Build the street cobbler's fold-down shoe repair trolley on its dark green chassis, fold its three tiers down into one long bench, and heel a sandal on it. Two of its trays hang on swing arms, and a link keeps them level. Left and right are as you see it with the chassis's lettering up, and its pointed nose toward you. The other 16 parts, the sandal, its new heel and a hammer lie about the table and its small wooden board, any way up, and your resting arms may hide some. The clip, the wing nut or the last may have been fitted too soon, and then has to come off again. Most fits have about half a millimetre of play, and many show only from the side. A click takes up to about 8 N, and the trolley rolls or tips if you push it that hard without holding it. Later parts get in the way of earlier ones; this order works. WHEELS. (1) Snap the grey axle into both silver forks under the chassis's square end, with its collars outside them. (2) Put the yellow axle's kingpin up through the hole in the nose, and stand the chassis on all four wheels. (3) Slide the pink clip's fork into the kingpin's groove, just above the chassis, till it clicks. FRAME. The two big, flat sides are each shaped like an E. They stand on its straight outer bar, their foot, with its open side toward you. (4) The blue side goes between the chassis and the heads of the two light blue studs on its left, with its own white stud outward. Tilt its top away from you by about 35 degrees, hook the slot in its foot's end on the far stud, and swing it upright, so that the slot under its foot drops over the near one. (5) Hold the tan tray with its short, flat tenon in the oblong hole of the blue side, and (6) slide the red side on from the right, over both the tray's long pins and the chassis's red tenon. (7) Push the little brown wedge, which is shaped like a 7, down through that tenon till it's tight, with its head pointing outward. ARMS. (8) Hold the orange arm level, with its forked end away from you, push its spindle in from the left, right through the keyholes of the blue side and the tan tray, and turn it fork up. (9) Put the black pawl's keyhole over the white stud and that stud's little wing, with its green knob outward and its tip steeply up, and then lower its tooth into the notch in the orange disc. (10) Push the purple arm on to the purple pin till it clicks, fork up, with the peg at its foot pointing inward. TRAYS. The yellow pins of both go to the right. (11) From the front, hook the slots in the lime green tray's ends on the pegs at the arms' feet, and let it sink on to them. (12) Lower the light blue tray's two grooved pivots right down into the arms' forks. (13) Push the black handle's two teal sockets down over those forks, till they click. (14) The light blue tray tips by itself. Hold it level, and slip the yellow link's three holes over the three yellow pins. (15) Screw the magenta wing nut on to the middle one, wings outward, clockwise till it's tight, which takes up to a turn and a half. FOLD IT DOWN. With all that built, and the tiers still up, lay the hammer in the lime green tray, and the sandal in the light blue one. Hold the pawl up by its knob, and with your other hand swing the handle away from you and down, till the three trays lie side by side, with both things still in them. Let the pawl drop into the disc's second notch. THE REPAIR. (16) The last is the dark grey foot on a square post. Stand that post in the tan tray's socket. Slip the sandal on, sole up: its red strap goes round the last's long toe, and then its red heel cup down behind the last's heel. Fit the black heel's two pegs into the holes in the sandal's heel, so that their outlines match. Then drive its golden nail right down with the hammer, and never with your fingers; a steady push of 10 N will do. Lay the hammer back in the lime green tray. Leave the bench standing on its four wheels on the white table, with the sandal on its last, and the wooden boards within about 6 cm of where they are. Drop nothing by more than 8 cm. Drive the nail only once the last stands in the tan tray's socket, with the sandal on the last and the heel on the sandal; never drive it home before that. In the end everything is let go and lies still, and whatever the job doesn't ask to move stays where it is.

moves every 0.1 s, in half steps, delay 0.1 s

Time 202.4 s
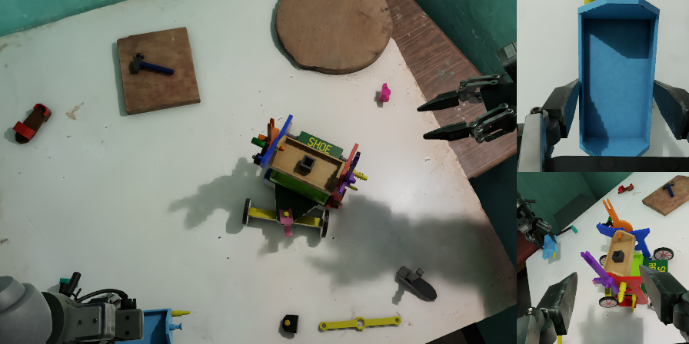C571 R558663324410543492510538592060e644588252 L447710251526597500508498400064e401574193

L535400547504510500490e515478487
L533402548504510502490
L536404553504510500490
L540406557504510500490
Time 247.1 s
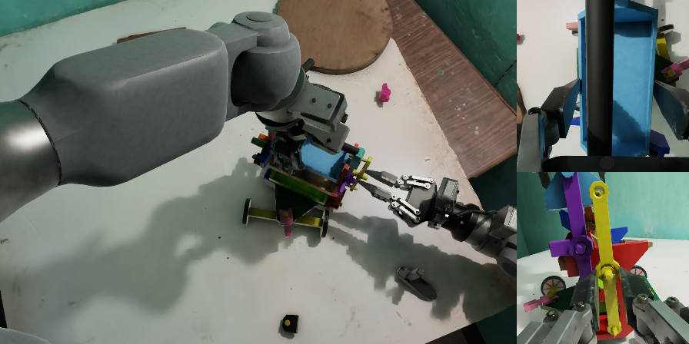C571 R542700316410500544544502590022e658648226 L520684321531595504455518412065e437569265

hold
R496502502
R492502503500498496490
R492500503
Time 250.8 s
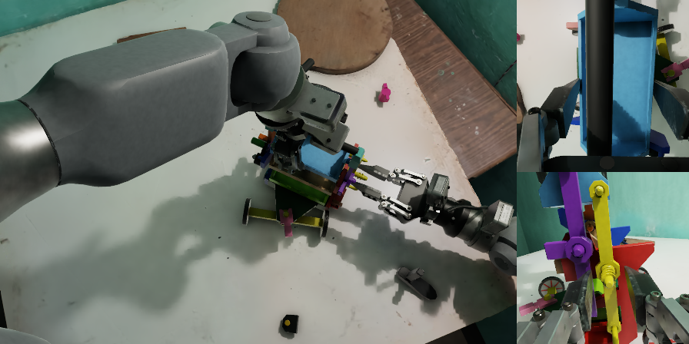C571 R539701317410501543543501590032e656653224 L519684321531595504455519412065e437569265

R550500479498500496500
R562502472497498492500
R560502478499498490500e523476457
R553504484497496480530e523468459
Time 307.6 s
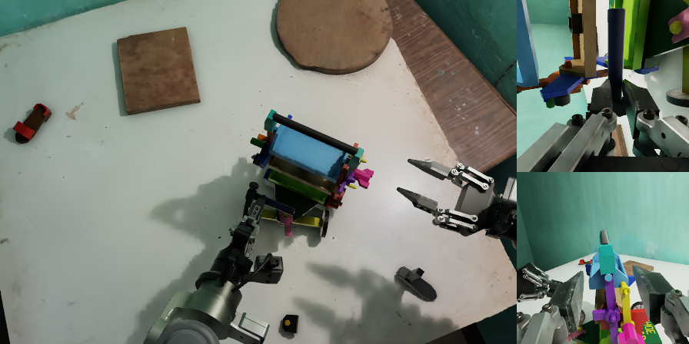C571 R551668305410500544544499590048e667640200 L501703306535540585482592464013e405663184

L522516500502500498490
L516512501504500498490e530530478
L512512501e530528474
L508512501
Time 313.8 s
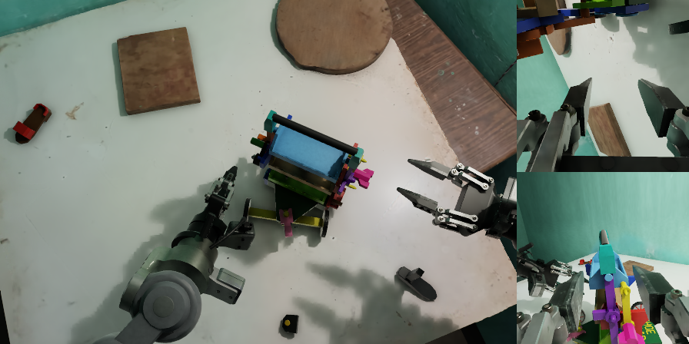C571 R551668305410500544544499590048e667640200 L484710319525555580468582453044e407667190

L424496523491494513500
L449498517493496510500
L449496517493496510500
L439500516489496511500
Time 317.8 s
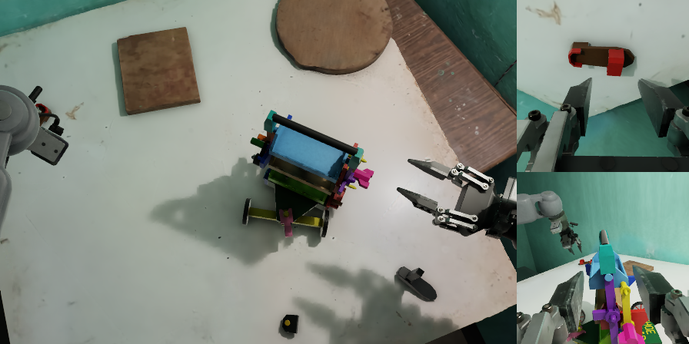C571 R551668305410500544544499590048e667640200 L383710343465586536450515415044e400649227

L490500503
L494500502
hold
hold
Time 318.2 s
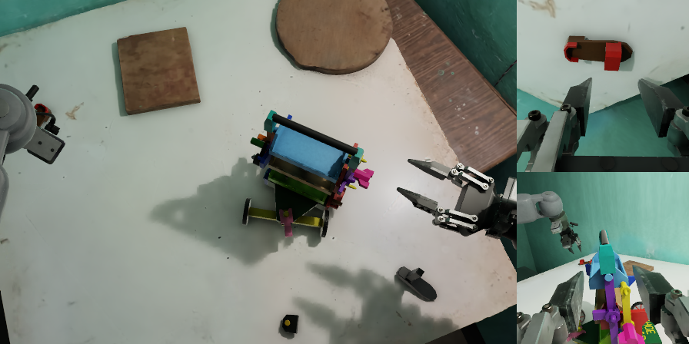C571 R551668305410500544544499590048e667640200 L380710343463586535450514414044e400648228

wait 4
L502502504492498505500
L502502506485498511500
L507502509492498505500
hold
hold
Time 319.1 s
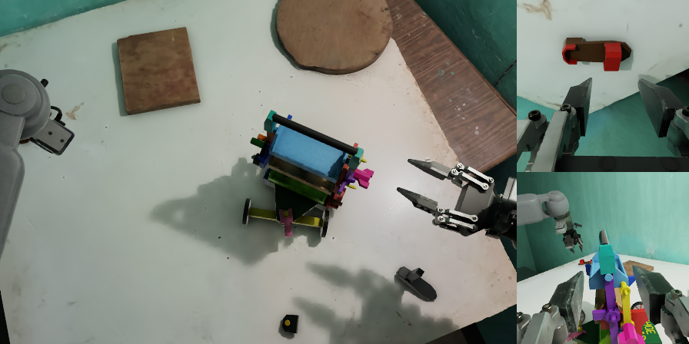C571 R551668305410500544544499590048e667640200 L381711344459586530450506413044e402650233

hold
hold
L487522507500500500493
L479542515500500500493
L481544511498498500494
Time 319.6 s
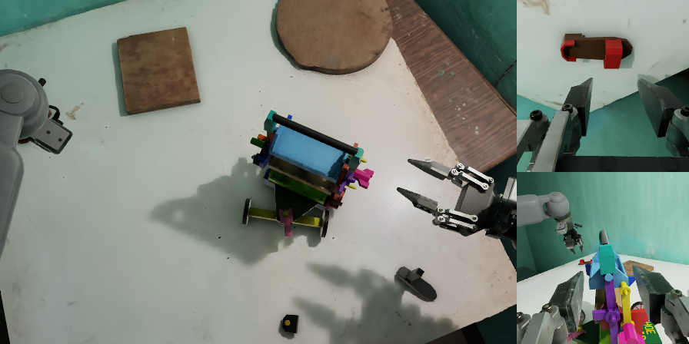C571 R551668305410500544544499590048e667640200 L379713345458586530451506413041e403651233

L485536507
L487528509
L487528507
L494518506e499492508
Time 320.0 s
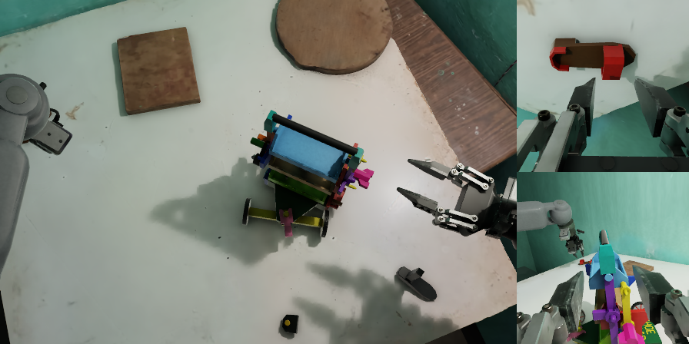C571 R551668305410500544544499590048e667640200 L376720347458586529451506413037e404652236

L496514504e498490506
L492512503
L492514503
L496512504
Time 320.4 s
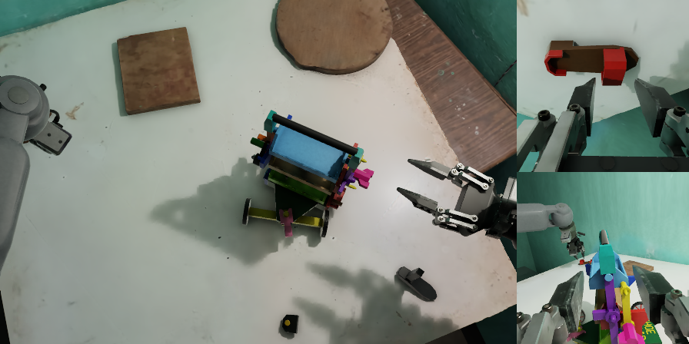C571 R551668305410500544544499590048e667640200 L375722348458586529451506413037e405652237

L498512504
L496514504
L498510502
L500504502500500500463
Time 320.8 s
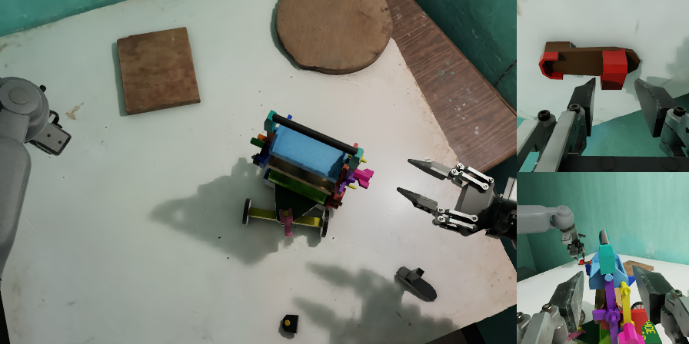C571 R551668305410500544544499590048e667640200 L373724349458586529452506413037e405652237

L502500502500500500463
L502500502500500500474
L502502500500500500481
L502502500500500500481
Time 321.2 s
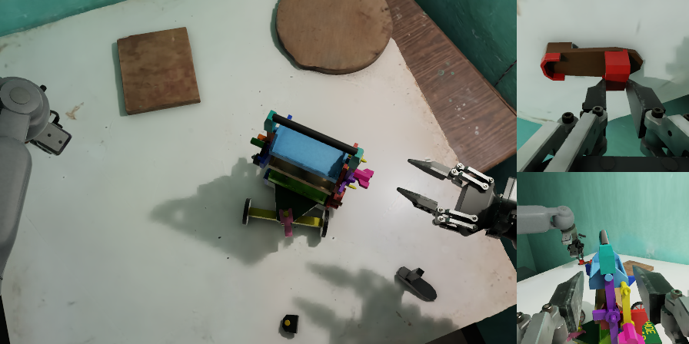C571 R551668305410500544544499590048e667640200 L373725349458586529452506413020e405652238

L502502500500500500481
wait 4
L500490500
L500480500
L518454495500506498490
L531432490500512498490
L547438487502518500490
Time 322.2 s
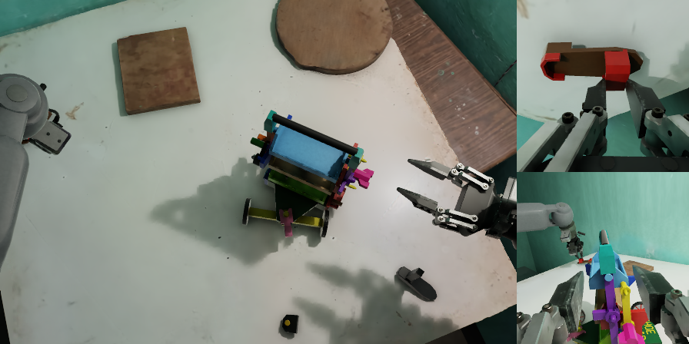C571 R551668305410500544544499590048e667640200 L375722348459587528451505413020e405651237

L561458482502522500490
L568468477500524498490
L543476485500516500490
L541474485500514500490
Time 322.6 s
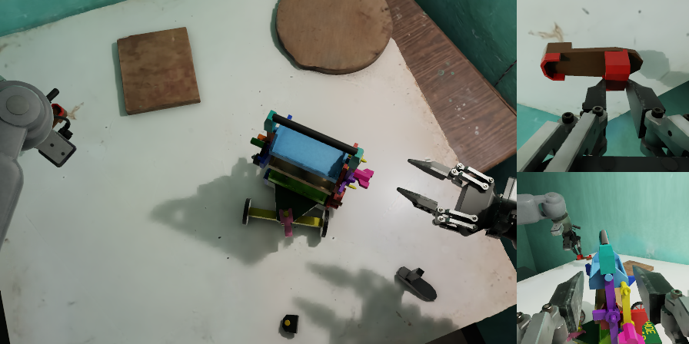C571 R551668305410500544544499590048e667640200 L387712344464587535438506421020e399646229

L554472480500518498490e480466475
L562464478502522500490e478458470
L541474487502514500490
L547476487500516498490
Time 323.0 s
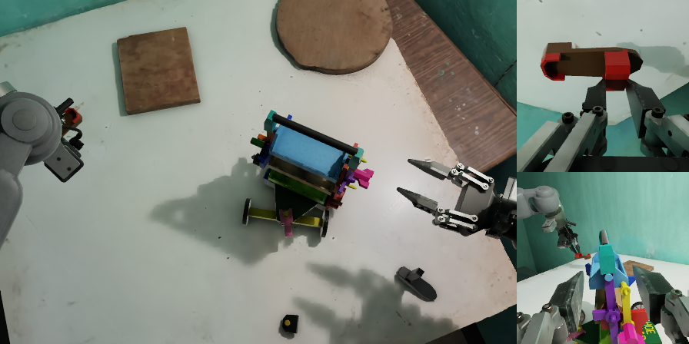C571 R551668305410500544544499590048e667640200 L396707340469587539430506429020e396641224

L554472480500518500490
L564466476500522500490
L545478485500516498490
L539474485502514500490
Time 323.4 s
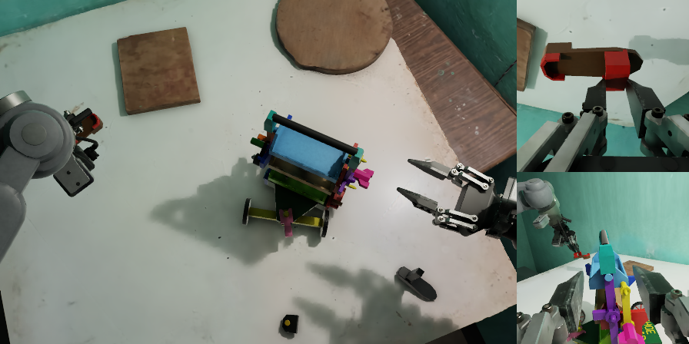C571 R551668305410500544544499590048e667640200 L406703337474587541422506437020e394637222

L552470479500518500490
L568466477500522498490
L543474485502514498490e493474489
L541474487502514500490
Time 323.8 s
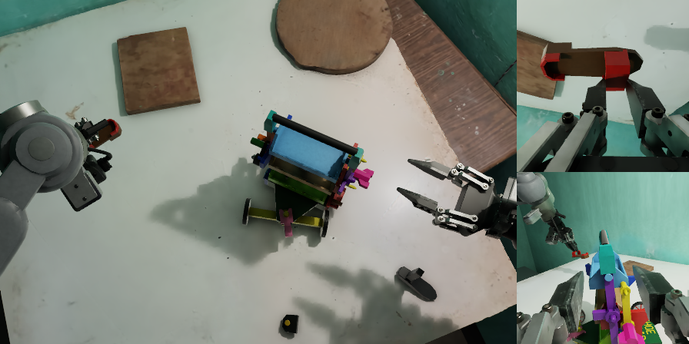C571 R551668305410500544544499590048e667640200 L417698333480588544415507448020e393633218

L552470479500518500490
L566466476500524498490
L539474487502516500490
L541472487502514500490
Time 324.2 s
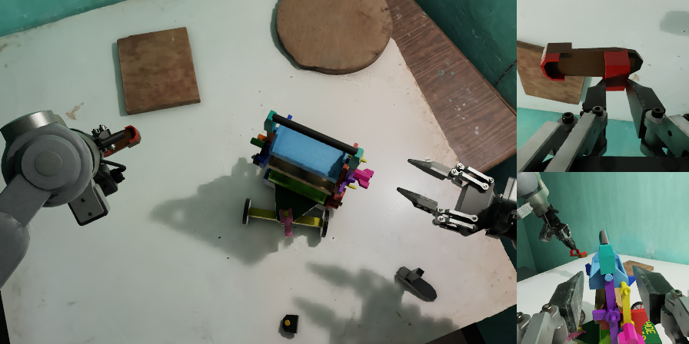C571 R551668305410500544544499590048e667640200 L427693329487588546409508459020e391629216

L554468480500518500490
L564462478500522498490
L541474487502514500490
L539474487502514500490
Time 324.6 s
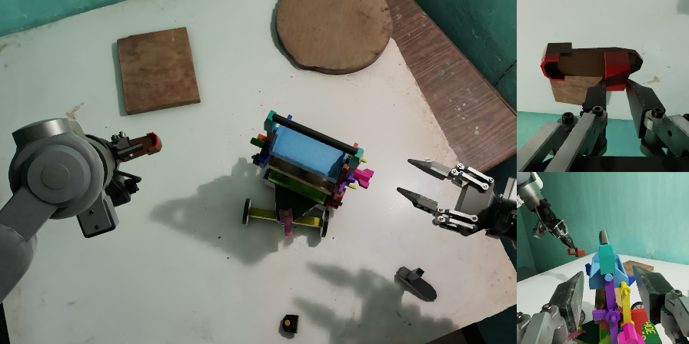C571 R551668305410500544544499590048e667640200 L437688325493588547405508470020e391628216

L552470479502518500490
L562462478502522498490
L541474487500514498490
L539474489502514500490
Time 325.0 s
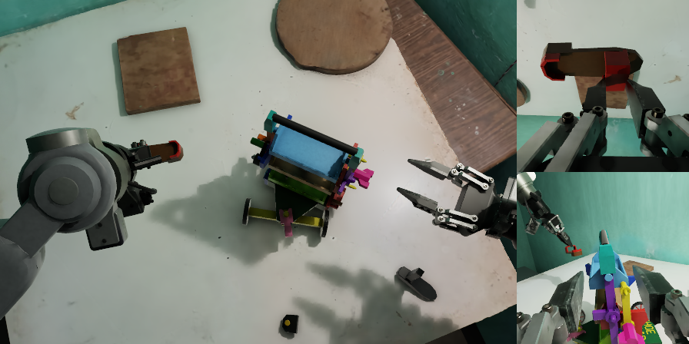C571 R551668305410500544544499590048e667640200 L447684321500588547402509482020e391627216

L555472482502518500490e501490510
L570468477502522498490e501492514
L543478485500514500490
L543478487500514500490
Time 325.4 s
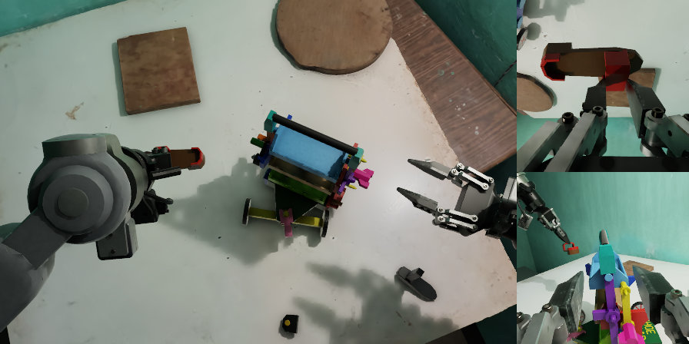C571 R551668305410500544544499590048e667640200 L458679317506588547401510494020e391627218

L555472484502520498490
L567468481502522498490e504496522
L545478487502514500490
L547484489502516500490
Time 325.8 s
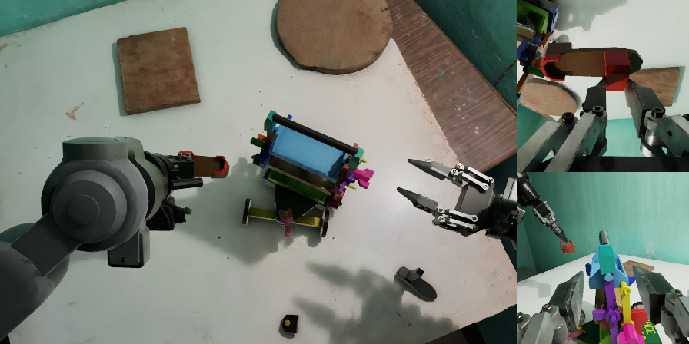C571 R551668305410500544544499590048e667640200 L468675314512588546401511506020e392628222

L559486484500520500490
L571482481500522498490
L545486489500514498490e504486522
L547492491500514498490e504482524
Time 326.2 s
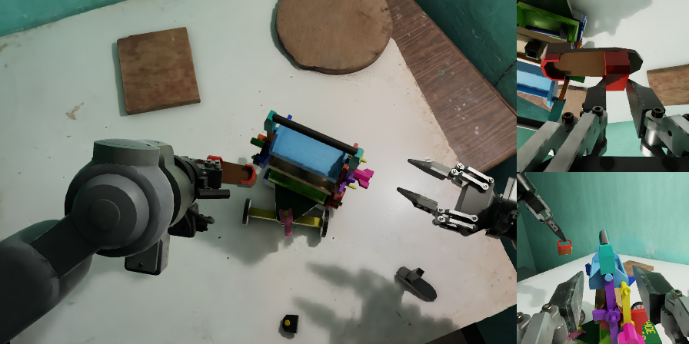C571 R551668305410500544544499590048e667640200 L480673311519588544402511518020e394630229

L557494492502518500490
L569496489502520500490
L547496491500514500490
L539496493500512498490e506482522
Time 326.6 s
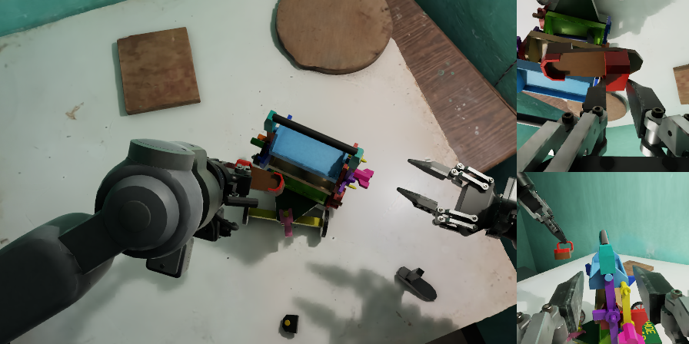C571 R551668305410500544544499590048e667640200 L490672309523588542405512528020e397629235

L534496496500512500490e505474520
L530496496500510500490
L528496498500508500490
L522498498502506500490
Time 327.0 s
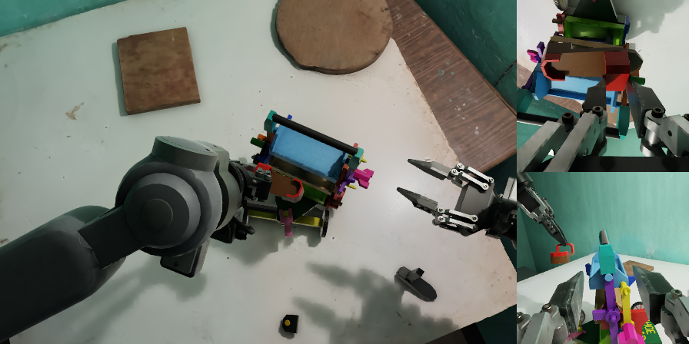C571 R551668305410500544544499590048e667640200 L498672308528588539408512537020e398626240

L518498497500506500490e501474508
L514498497e500468504
L508496503502502500490
L512496501502504500490
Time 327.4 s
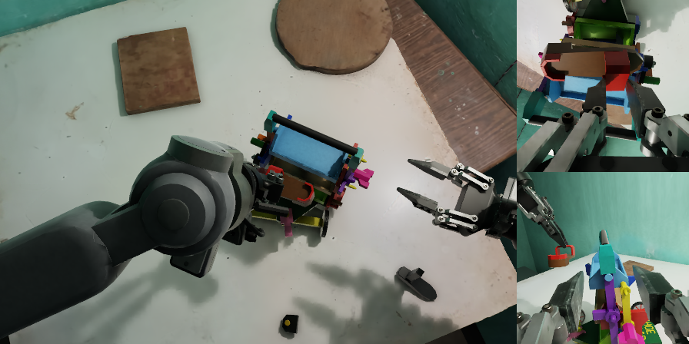C571 R551668305410500544544499590048e667640200 L502672307529588538409513540020e399623243

L514498499
L508498499e500476504
Le496476496
L496496504
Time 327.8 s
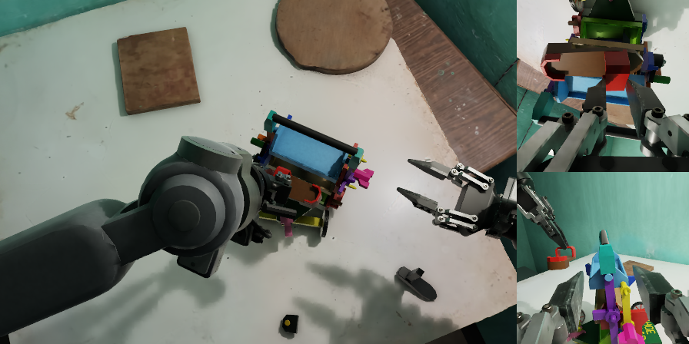C571 R551668305410500544544499590048e667640200 L505672306530588538410513542020e400621244

hold
hold
hold
hold
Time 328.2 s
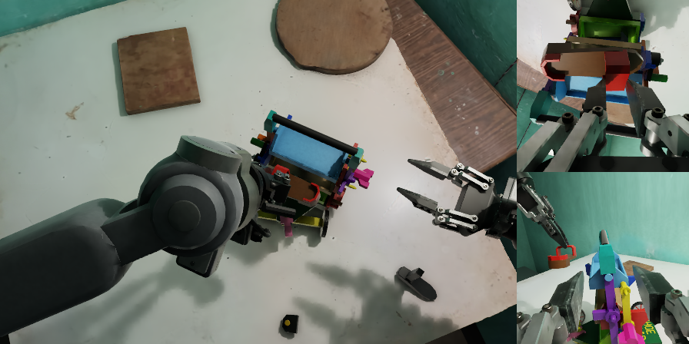C571 R551668305410500544544499590048e667640200 L504671307530587538410512542020e400620244

L507502515
L512504529502500502490
L515506537504498504490
L515508537502498506490e523480538
L517508537502498504490e523472538
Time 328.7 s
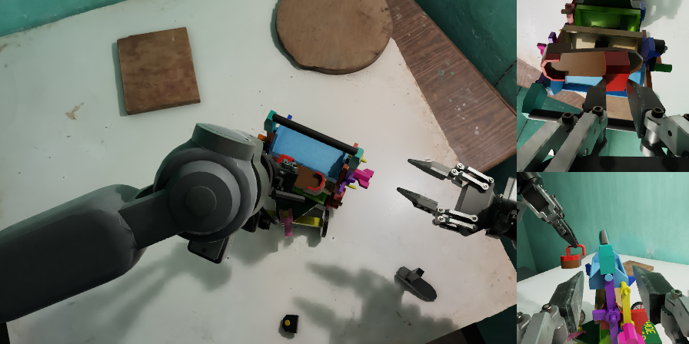C571 R551668305410500544544499590048e667640200 L507672312528587540410510541020e403620249

L513504541504496504490
L514506535502498504490
L512504531502498504490
L506504526e515472519
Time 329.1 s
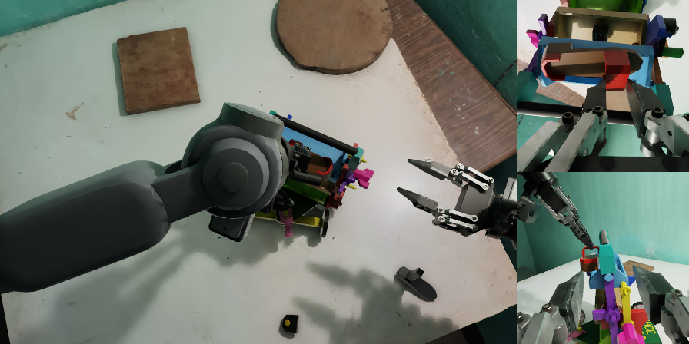C571 R551668305410500544544499590048e667640200 L510673319525588541409507540020e407617256

L505506516e507468511
L499508512
L502510506
L502510506
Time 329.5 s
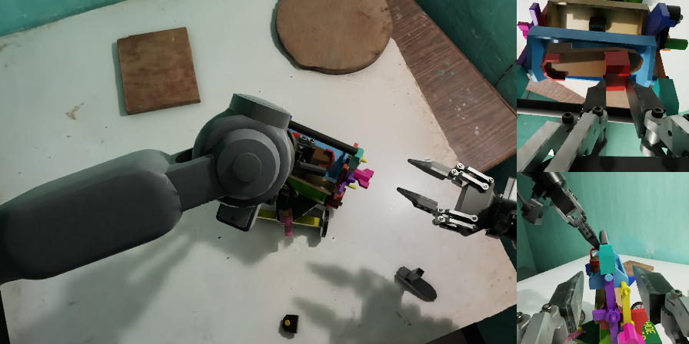C571 R551668305410500544544499590048e667640200 L511674322524587542408506540020e409613258

L502512504e504484504
L504512504e506480504
L501510508
L502510506
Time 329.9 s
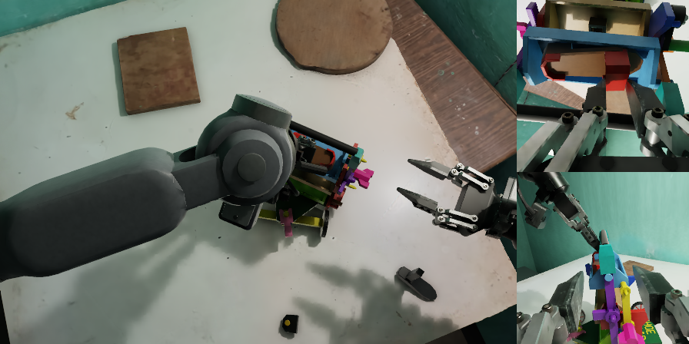C571 R551668305410500544544499590048e667640200 L512676323524588542408506540020e410612258

L500508504
L500504500e504492502
Le502490502
hold
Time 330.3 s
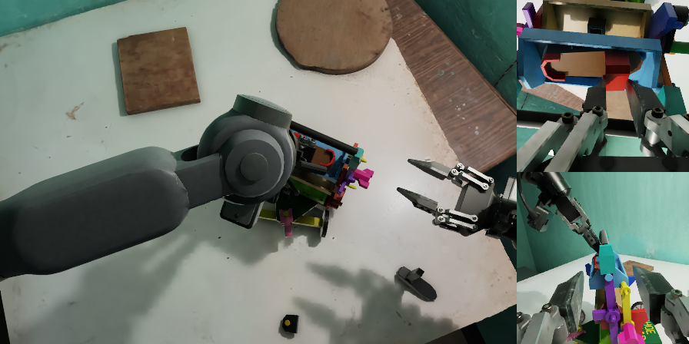C571 R551668305410500544544499590048e667640200 L512678323524588542408506540020e410611259

hold
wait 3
L500500502500500500514
L500500502500500500512
L500500502500500500511
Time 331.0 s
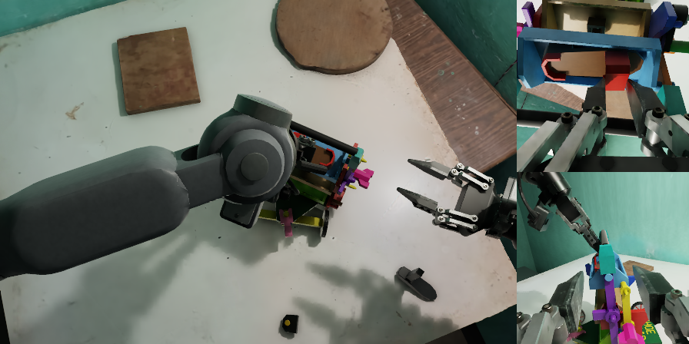C571 R551668305410500544544499590048e667640200 L512678324524588542408506540024e410611259

hold
hold
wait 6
L496488494
L493474487
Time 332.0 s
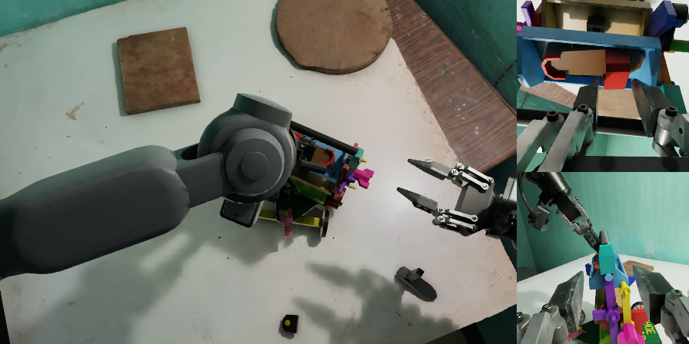C571 R551668305410500544544499590048e667640200 L512677324524588542408506540031e409610258

L481456479498498494500
L474446472495496488500
L469466484492492477505
L470492496488490471505
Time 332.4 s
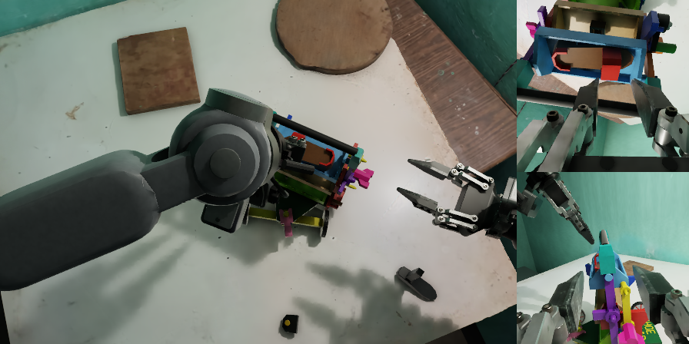C571 R551668305410500544544499590048e667640200 L508671320527588540408511538031e406608253

L464514500484488471500e461518431
L466516502484488469500e464516433
L462518503484488469500
L462518503484488469500
